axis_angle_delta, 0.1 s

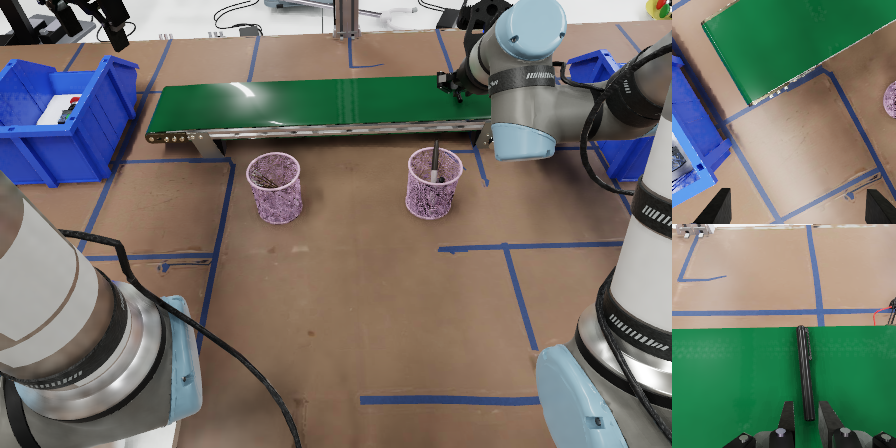R 605 -213 106, 67 0 -74, 0 -100 0, 19. L 477 360 293, 4 -3 -100, -49 -87 0, 89. Camera -123 23 614, 63 1 -78, -1 -100 -3

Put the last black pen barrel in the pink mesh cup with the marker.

right position: 0.3 -0.2 -0.2; rotation: -0.17 -0.91 0.39 0.6; gripper: 1.9
left position: 0.0 0.0 0.0
